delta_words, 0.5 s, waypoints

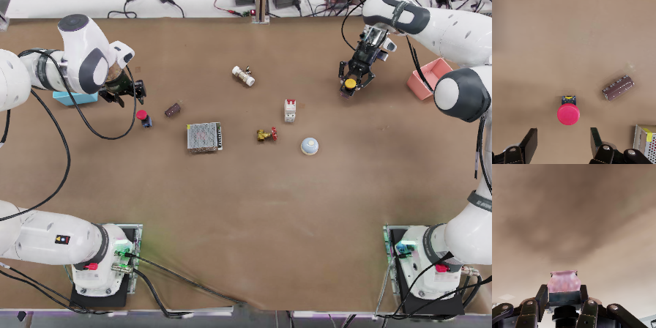R 370 972 640, -32 73 -60, 80 -14 -59, 38. L -405 876 537, 1 100 0, 99 -1 16, 60. Camera 1031, -2 94 33, 100 2 0

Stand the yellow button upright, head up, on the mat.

R left 12 down 11 away 1 tipnear 1 tipleft 2 close 37 L right 0 open 1
